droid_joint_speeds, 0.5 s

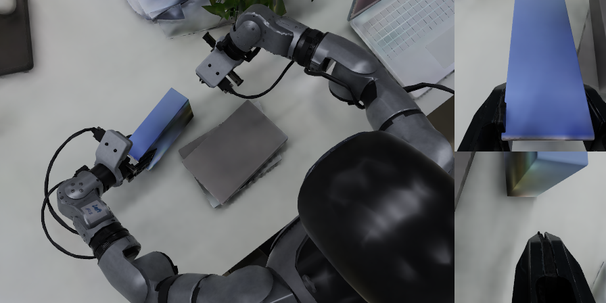R joints -74 -30 53 49 7 -9 60, 388 -35 91, 18 57 -80, 91 22 36, 0. L joints -48 48 -24 46 -22 -4 -74, 348 148 75, 25 -82 -52, -95 -30 2, 44. Camera 90 121 771, 20 -14 -97, -59 -81 0

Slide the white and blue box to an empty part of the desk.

[0.00, 0.00, 0.00, 0.00, 0.00, 0.00, 0.00, 1.00, 0.18, 0.02, 0.25, -0.79, -0.20, 1.06, 1.02, 1.00]
